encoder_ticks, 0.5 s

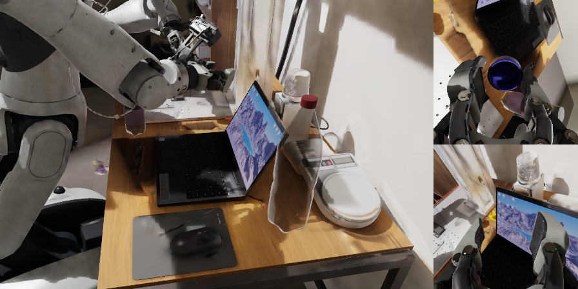R joints -31 36 -9 -130 -7 -14 -36, 323 -406 297, 95 28 -16, 24 -95 -22, 58. L joints 53 -81 -57 -91 20 -7 -75, 388 -89 206, -4 -84 -54, -66 -38 64, 41. Camera -129 -1111 624, 45 71 -54, 86 -52 3
1698,2458,1942,569,1963,1889,1641,58,2650,1125,1395,1017,2273,1967,1192,41

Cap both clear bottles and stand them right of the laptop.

1706,2143,1779,749,1627,2073,1280,58,2688,1087,1410,1024,2140,1914,1256,0
